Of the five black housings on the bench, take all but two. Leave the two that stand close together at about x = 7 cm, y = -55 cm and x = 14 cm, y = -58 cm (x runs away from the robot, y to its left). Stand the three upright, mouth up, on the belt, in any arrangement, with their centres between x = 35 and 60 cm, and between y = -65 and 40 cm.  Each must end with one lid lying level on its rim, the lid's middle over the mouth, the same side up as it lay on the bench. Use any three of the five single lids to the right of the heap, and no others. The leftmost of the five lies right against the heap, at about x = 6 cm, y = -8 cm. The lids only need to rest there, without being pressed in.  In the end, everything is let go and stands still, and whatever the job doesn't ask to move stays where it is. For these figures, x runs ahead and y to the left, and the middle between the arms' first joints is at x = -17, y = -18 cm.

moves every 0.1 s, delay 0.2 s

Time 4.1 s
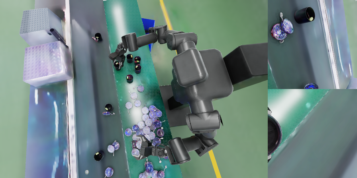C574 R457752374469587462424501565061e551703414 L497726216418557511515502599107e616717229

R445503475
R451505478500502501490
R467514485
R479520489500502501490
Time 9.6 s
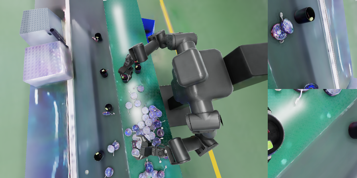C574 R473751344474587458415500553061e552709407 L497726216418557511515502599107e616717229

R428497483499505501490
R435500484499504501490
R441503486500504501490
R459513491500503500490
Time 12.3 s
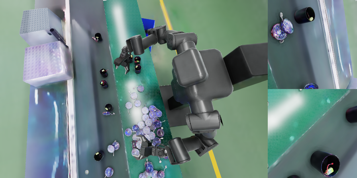C574 R479741361473586457415499553085e564702418 L497726216418557511515502599107e616717229

R565504535501497498500
R562508535501498498500
R548508526
R535508520501500498500
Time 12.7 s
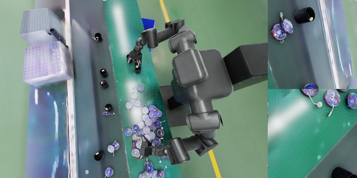C574 R504741374475586455412499548085e593694422 L497726216418557511515502599107e616717229

R517504510
R506502504
hold
hold
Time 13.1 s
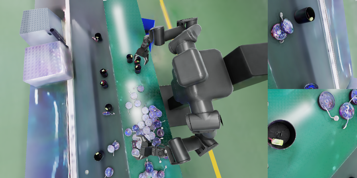C574 R513743379476586455412500548085e607689419 L497726216418557511515502599107e616717229

hold
R498509496
R496518491
R494524487
R493526485
R493522487
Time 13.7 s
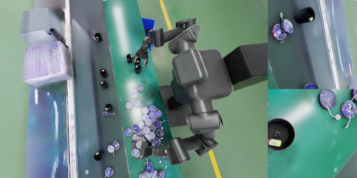C574 R511749376476586456412500548085e605691419 L497726216418557511515502599107e616717229

R495518489
R496513493
R497509494
R497504497500500500463
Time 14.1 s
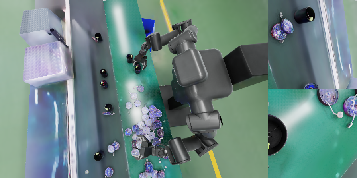C574 R510757372476586456412501548085e601694419 L497726216418557511515502599107e616717229

R498501499500500500463
R499500500501500500473
R499500499500500500488
R499500499500500501488
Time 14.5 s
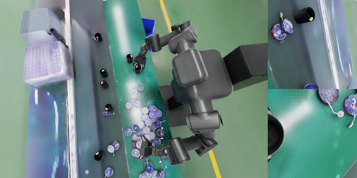C574 R509758371476587456412501548061e600694419 L497726216418557511515502599107e616717229

R499500499500500501488
hold
hold
hold
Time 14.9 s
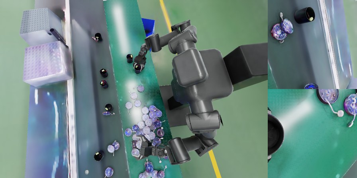C574 R509758371476586456412500548061e599695419 L497726216418557511515502599107e616717229

R498489499
R497478497
R479475483
R462478470500501501490
R450485458
R446493453500500502490
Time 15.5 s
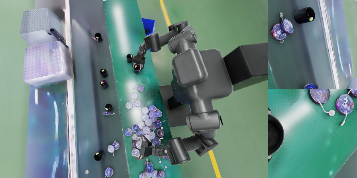C574 R503751365476587457413501550061e588698419 L497726216418557511515502599107e616717229

R444497453
R444496452499500502490
R444496453
R445497453500501501490
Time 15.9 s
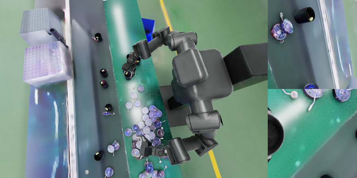C574 R482750347475587457414501551061e560707411 L497726216418557511515502599107e616717229

R445497454
R446497453500501501490
R446498455
R447498455500501501490
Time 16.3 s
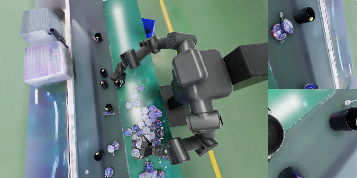C574 R460751329474587458415500553061e537710395 L497726216418557511515502599107e616717229

R453501461500502501490
R459504465
R472514477
R481520486
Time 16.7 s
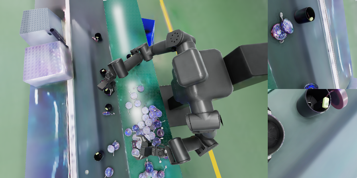C574 R442752312473587458416500554061e523707378 L497726216418557511515502599107e616717229

R492520495500501499490
R497514498
R498507500500501500526
R500503501500501500526
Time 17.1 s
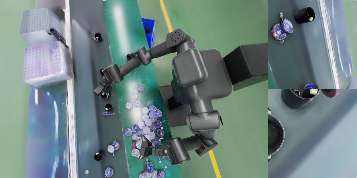C574 R437759308473587458416500554061e520706370 L497726216418557511515502599107e616717229

R500500500500501500519
Re498498504
Re498498504
R498499503
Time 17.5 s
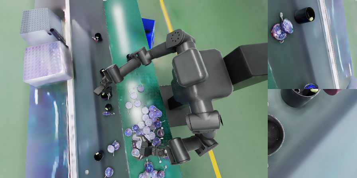C574 R438760308473587458417501555085e520706370 L497726216418557511515502599107e616717229

hold
hold
hold
hold
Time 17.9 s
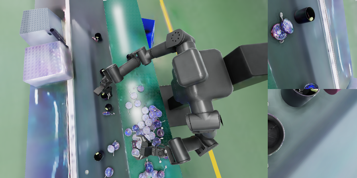C574 R437760308473587458417500555085e520706371 L497726216418557511515502599107e616717229

hold
hold
hold
R503490503500497500492
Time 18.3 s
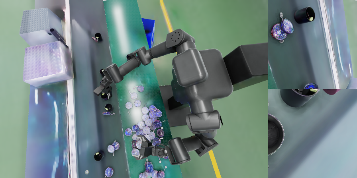C574 R437760308472587458417500555085e520705372 L497726216418557511515502599107e616717229

R505480506500495500492
R515467511500492501494
R528460513499489501500
R545473510500488501500
R559489506500487500500
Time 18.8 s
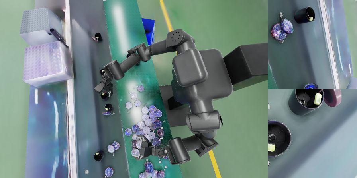C574 R443748313477586455411501546077e521704381 L497726216418557511515502599107e616717229

R570502502500486499500
R568504504500487500500
R570507502500486499500
R569508503500486499500
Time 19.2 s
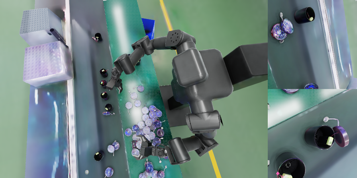C574 R468745315484586452404499529077e529705395 L497726216418557511515502599107e616717229

R564511502500487499500
R559514502500488499500
R545513502500491499500
R532511502500494499500
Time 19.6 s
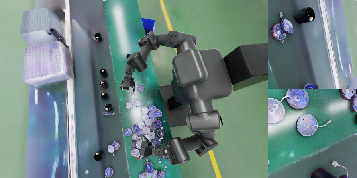C574 R493748316494586450401499511077e539706405 L497726216418557511515502599107e616717229

R516505501500497500500
R507502500
hold
hold
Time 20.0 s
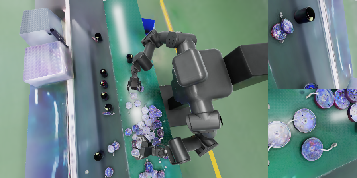C574 R501751316497587450400500506077e544706409 L497726216418557511515502599107e616717229

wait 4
R500509495
R499518490
R501526487
R500528486
R501524488
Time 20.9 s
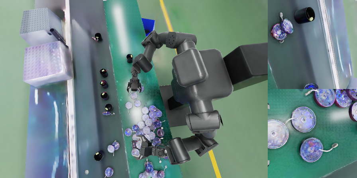C574 R500757313496586450400499506077e545708407 L497726216418557511515502599107e616717229

R501519490
R500513493
R501509495
R500505498500500500471
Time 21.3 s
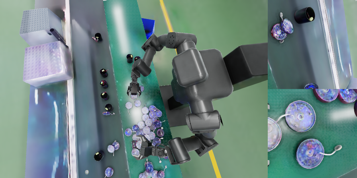C574 R500765309497587450400500506077e546710403 L497726216418557511515502599107e616717229

R500502499500500499471
R500501499500500499480
R500500499500500500489
R500500499500500500489
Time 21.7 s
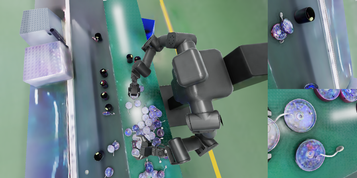C574 R500766309497587450400500506060e546711402 L497726216418557511515502599107e616717229

R500500499500500500489
R500490499500502500490
R499480500500503500490
R483466500499505501490
R469460503499507501490
R451466505499508502490
